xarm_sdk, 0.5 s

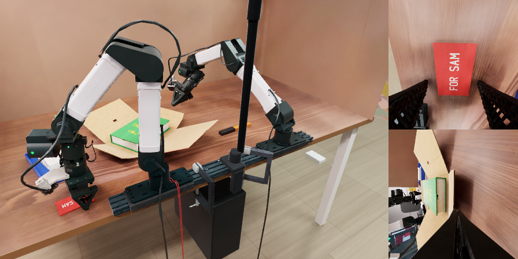R 449 -7 62, -15 78 -61, 34 -54 -77, 0. L 72 466 16, -1 8 -100, 99 13 0, 88. Camera -592 453 565, 76 -42 -49, -48 -88 0
right.set_servo_cartesian([449.0, -7.2, 62.1, -128.6, -10.8, 19.3])
right.set_gripper_position(0)
left.set_servo_cartesian([72.2, 466.1, 15.7, -179.9, -4.5, 97.6])
left.set_gripper_position(848)

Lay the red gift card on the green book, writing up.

right.set_servo_cartesian([449.0, -7.2, 62.2, -128.7, -10.8, 19.3])
left.set_servo_cartesian([72.5, 465.8, 8.5, -179.7, -4.3, 97.0])
left.set_gripper_position(458)
